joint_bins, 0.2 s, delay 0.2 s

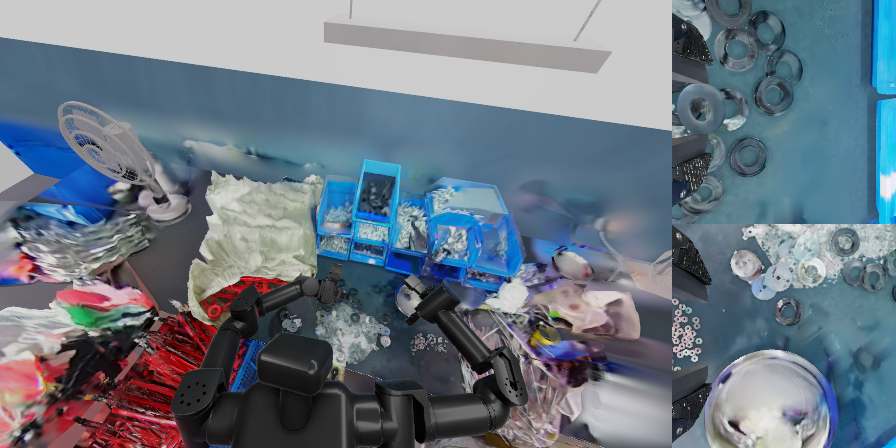R joints -30 -79 24 -119 -32 82 51, 380 -430 159, 13 11 -99, 64 -77 0, 58. L joints -69 6 -84 -64 114 35 48, 529 -112 43, 38 -25 -89, -32 -94 12, 45. Camera -48 -65 1234, 66 -2 -75, 1 -100 3

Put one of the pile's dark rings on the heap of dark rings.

128 128 128 128 128 128 128 177 127 128 128 128 128 129 126 179
